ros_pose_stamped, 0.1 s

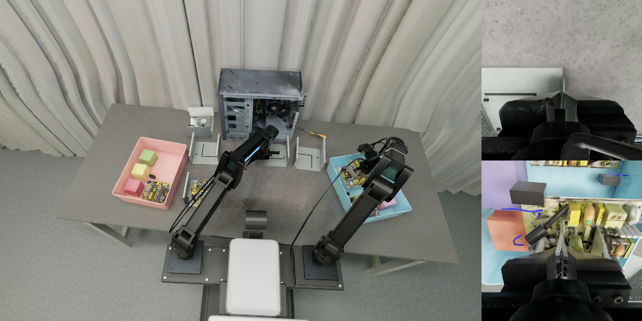R 388 -492 129, 22 10 -97, -31 95 2, 3. L 488 -34 46, 19 0 -98, 2 100 0, 2. Camera -188 37 1146, 51 2 -86, 4 -100 0
right_pose: {position: {x: 0.3883, y: -0.4917, z: 0.1287}, orientation: {x: -0.154, y: 0.981, z: 0.031, w: 0.116}}
right_gripper: {position: 0.0034}
left_pose: {position: {x: 0.4881, y: -0.0338, z: 0.0461}, orientation: {x: 0.011, y: 0.996, z: 0.000, w: 0.094}}
left_gripper: {position: 0.0023}

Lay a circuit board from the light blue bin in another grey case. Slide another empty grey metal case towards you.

right_pose: {position: {x: 0.3954, y: -0.4930, z: 0.1428}, orientation: {x: -0.159, y: 0.978, z: 0.026, w: 0.134}}
right_gripper: {position: 0.0000}
left_pose: {position: {x: 0.4879, y: -0.0337, z: 0.0462}, orientation: {x: 0.011, y: 0.996, z: 0.000, w: 0.094}}
left_gripper: {position: 0.0000}
